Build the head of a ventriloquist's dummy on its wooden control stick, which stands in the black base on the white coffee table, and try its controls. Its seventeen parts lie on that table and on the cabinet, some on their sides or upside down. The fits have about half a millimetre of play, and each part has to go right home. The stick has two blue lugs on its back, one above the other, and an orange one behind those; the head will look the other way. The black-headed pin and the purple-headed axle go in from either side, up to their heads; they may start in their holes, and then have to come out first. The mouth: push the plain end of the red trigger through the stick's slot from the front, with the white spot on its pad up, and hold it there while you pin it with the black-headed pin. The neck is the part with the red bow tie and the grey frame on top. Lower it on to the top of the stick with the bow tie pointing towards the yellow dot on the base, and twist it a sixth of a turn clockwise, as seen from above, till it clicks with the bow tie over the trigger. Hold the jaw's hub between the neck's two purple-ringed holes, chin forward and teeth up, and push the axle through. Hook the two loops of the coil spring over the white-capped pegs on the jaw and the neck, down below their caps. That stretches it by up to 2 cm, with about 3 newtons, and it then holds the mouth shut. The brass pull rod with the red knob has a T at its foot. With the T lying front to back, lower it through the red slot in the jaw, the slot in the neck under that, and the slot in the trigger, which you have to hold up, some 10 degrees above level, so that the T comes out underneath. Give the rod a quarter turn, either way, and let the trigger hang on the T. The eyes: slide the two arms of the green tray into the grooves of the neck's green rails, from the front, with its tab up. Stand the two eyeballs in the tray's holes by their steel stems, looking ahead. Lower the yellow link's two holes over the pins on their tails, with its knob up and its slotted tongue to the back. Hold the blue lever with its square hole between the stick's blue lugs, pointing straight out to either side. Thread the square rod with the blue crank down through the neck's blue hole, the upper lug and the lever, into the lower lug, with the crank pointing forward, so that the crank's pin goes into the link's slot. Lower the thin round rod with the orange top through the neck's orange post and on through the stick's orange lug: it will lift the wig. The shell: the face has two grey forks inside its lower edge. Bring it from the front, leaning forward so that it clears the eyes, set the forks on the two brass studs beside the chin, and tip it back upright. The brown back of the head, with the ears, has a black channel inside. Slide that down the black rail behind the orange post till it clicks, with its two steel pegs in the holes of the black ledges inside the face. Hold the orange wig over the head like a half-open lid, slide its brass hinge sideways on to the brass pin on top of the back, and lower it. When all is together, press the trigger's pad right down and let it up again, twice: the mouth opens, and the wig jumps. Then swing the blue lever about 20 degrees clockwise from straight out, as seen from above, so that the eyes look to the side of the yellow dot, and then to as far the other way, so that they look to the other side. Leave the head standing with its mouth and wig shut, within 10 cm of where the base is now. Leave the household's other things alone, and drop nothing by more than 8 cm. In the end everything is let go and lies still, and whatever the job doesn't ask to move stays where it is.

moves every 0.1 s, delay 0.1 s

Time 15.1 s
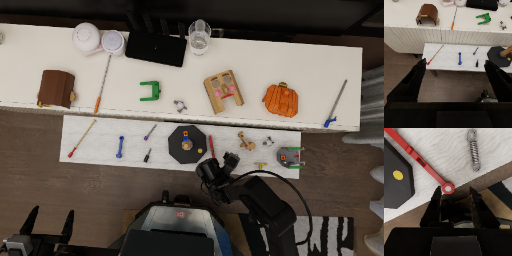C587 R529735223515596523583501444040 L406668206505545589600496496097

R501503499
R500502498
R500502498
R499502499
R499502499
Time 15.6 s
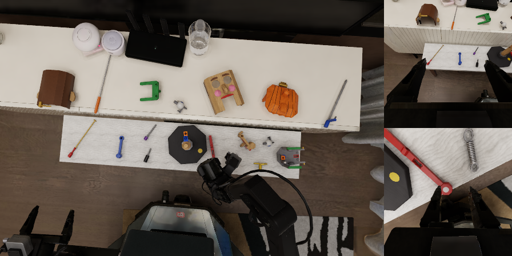C587 R530736222515596522582500443040 L406668206505545589600496496097

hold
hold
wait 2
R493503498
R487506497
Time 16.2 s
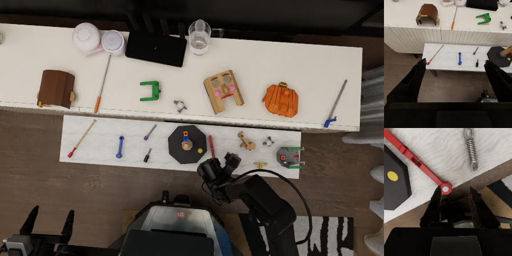C587 R530736221515597521581500442040 L406668206505545589600496496097

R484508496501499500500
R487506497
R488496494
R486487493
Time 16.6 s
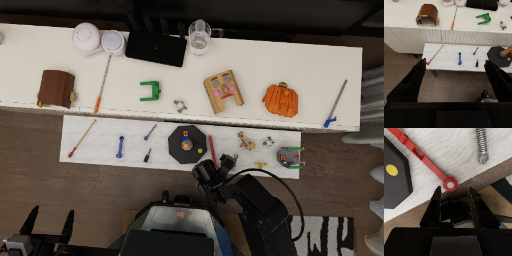C587 R525738220515597521581500442040 L406668206505545589600496496097

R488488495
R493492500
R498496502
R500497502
